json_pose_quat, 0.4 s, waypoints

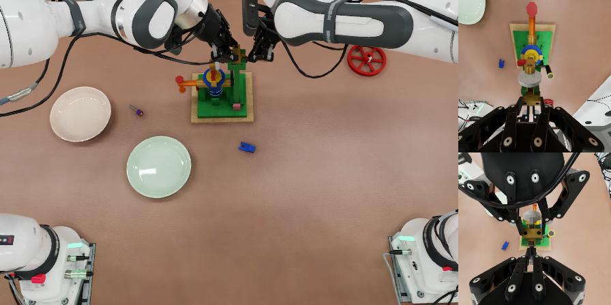R 486 -50 238, -4 37 -93, 100 1 -3, 12. L 489 4 262, 3 -51 -86, 100 2 2, 44. Camera -66 13 1039, 33 1 -94, -2 -100 -2
{"right": {"position": [0.486, -0.050, 0.238], "rotation": [0.147, -0.691, -0.697, -0.123], "gripper": 0.012}, "left": {"position": [0.489, 0.004, 0.262], "rotation": [0.194, 0.676, 0.688, -0.178], "gripper": 0.044}}

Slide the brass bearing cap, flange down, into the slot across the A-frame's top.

{"right": {"rotation": [0.146, -0.692, -0.695, -0.128], "gripper": 0.000}, "left": {"position": [0.493, 0.005, 0.263], "rotation": [0.198, 0.669, 0.694, -0.176], "gripper": 0.059}}
